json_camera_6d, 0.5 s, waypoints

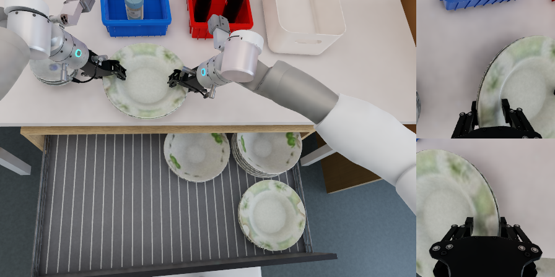R -68 -130 748, -49 3 87, 85 22 48, 35. L -225 -149 725, 22 10 97, 98 -2 -22, 35. Camera 728, 17 -32 -93
{"right": {"position": [-0.068, -0.130, 0.748], "rotation": [0.178, -0.975, 0.132, 0.851, 0.220, 0.477], "gripper": 0.035}, "left": {"position": [-0.225, -0.149, 0.725], "rotation": [0.001, -0.995, 0.098, 0.976, -0.020, -0.216], "gripper": 0.035}}

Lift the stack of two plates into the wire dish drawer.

{"right": {"position": [-0.025, 0.044, 0.712], "rotation": [0.159, -0.979, 0.126, 0.850, 0.200, 0.486], "gripper": 0.015}, "left": {"position": [-0.181, 0.030, 0.689], "rotation": [-0.030, -0.996, 0.088, 0.976, -0.048, -0.210], "gripper": 0.015}}
